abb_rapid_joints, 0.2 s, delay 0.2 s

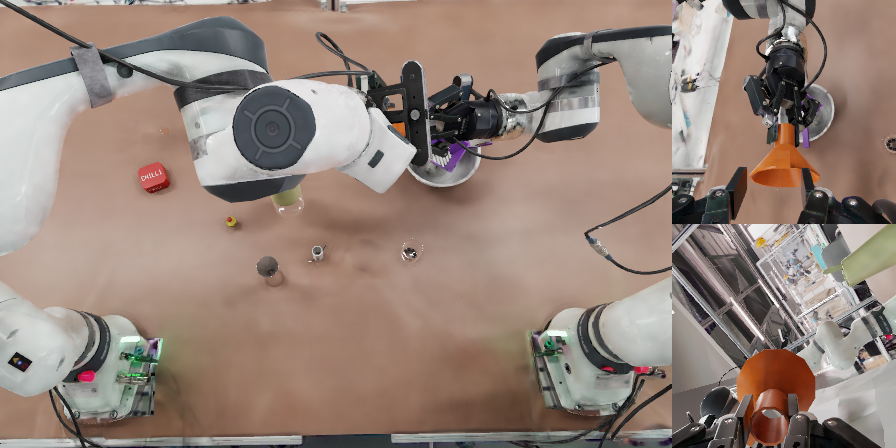R joints 12 9 5 -142 99 79 -31, 344 -125 361, -25 93 26, -54 9 -84, 30. L joints -34 -7 -36 -115 25 141 5, 288 -72 461, 50 -39 -77, -86 -11 -49, 45. Camera -82 9 1055, 33 0 -94, -1 -100 -1
T_ROB_R: MoveAbsJ [11.7,8.5,4.9,-141.8,99.5,78.8,-30.8], vmax, fine, tool0;
T_ROB_R: g_MoveTo 29.6;
T_ROB_L: MoveAbsJ [-33.7,-6.7,-35.6,-114.6,24.6,141.2,5.5], vmax, fine, tool0;
T_ROB_L: g_MoveTo 45.2;

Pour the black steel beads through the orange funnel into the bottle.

T_ROB_R: MoveAbsJ [11.8,8.4,4.9,-141.9,99.5,79.0,-30.8], vmax, fine, tool0;
T_ROB_R: g_MoveTo 0.1;
T_ROB_L: MoveAbsJ [-33.2,-2.2,-35.5,-114.1,26.8,145.0,4.1], vmax, fine, tool0;
T_ROB_L: g_MoveTo 44.9;
